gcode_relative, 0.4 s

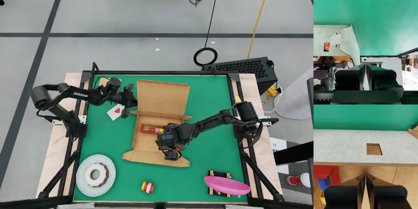R -78 -41 15, 2 28 -96, -100 8 0, 0. L 122 113 89, -8 -88 -47, 100 -9 0, 0. Camera -284 9 1012, 40 1 -91, 1 -100 -1

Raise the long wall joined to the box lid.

T1 G91 G1 X-0.1 Y-0.2 Z-0.2
T2 G91 G1 X-3.4 Y1.0 Z-6.2
